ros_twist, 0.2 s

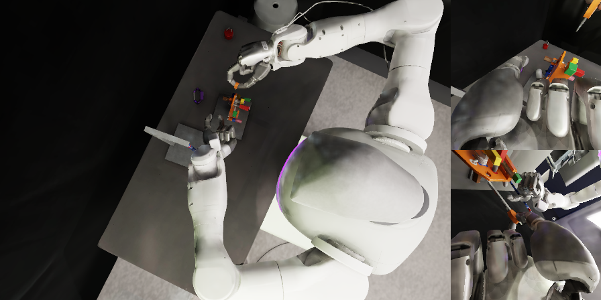R 442 -171 295, 12 82 -56, -99 10 -6, 7, tips -46 -80 194, -45 -92 194, -29 -70 100, -9 -76 95, 8 -85 85. L 471 -62 202, 55 -83 -5, -66 -40 -64, 30, tips -47 77 194, -44 115 194, -23 78 97, -4 79 90, 17 85 83. Camera 347 107 1089, 4 -9 -100, -90 -44 0

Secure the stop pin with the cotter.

right_twist: {linear: {x: 0.005, y: 0.029, z: -0.025}, angular: {x: 0.00, y: 0.00, z: 0.00}}
right_gripper: {position: 0.000}
right_thumb: {thumb_x: 0.000, thumb_y: 0.000, thumb_z: 0.000}
right_index: {index_x: 0.000, index_y: 0.000, index_z: 0.000}
right_middle: {middle_x: 0.000, middle_y: 0.000, middle_z: 0.000}
right_ring: {ring_x: 0.000, ring_y: 0.000, ring_z: 0.000}
right_little: {little_x: 0.000, little_y: 0.000, little_z: 0.000}
left_twist: {linear: {x: 0.000, y: 0.000, z: 0.000}, angular: {x: 0.00, y: 0.00, z: 0.00}}
left_gripper: {position: 0.032}
left_thumb: {thumb_x: 0.000, thumb_y: 0.000, thumb_z: 0.000}
left_index: {index_x: 0.000, index_y: 0.000, index_z: 0.000}
left_middle: {middle_x: 0.000, middle_y: 0.000, middle_z: 0.000}
left_ring: {ring_x: 0.000, ring_y: 0.000, ring_z: 0.000}
left_little: {little_x: 0.000, little_y: 0.000, little_z: 0.000}
